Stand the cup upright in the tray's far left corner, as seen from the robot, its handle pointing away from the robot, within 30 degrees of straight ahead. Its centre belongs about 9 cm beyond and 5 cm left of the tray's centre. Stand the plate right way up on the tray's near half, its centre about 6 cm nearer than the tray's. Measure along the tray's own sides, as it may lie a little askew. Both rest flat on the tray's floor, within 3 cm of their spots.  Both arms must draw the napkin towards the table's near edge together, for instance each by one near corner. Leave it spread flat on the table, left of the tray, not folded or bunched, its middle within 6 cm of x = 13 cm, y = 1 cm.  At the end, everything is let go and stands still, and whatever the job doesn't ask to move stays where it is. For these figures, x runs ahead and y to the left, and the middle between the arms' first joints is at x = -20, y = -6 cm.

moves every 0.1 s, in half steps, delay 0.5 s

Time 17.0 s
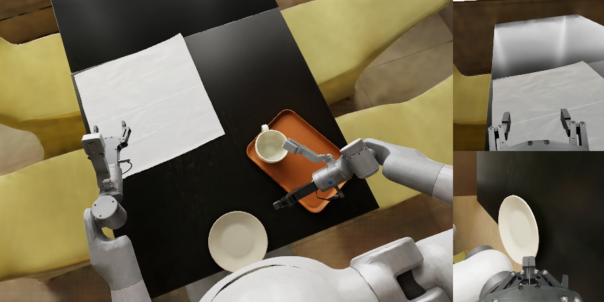C574 R535731274430561463545578544002e636644261 L417712331481526595598501520070e452707193

R478530481
R475528482
R475520482
R483512486
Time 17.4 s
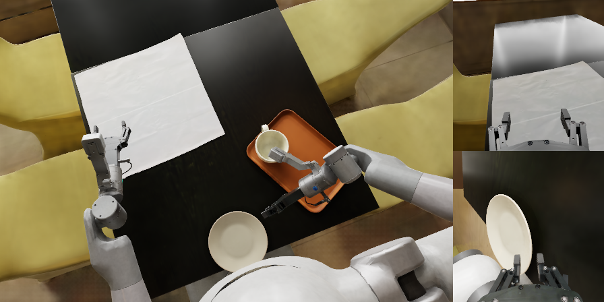C574 R529740270433564461546576547023e634658259 L417712331481526595598501520070e452707193

R491506494500500500478
R497502495500500500478
R500502498500500500488
R500504500500500500495
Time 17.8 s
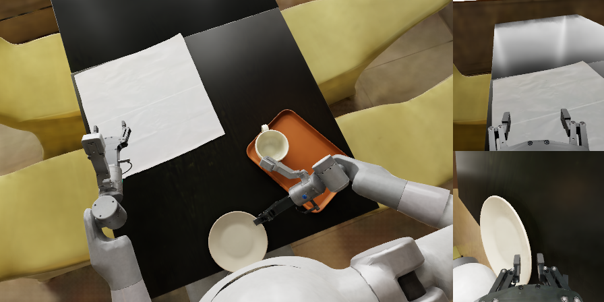C574 R524746265433564461546576546023e631666257 L417712331481526595598501520070e452707193

R500504500500500498495
R502504498500500498495
R505474503
R509446506
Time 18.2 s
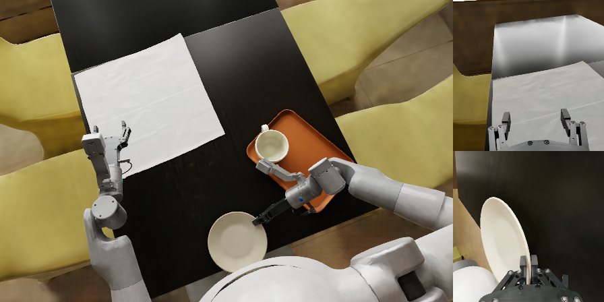C574 R522747264433563461546576546006e630668257 L417712331481526595598501520070e452707193

R510430510
R510430510
R503454505
R500484500e504482509
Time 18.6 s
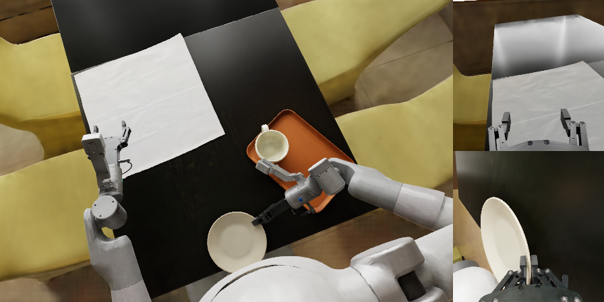C574 R522746264433563461546576546006e630667257 L417712331481526595598501520070e452707193

R498496498e501490506
R496494499
R496492499
R496494499
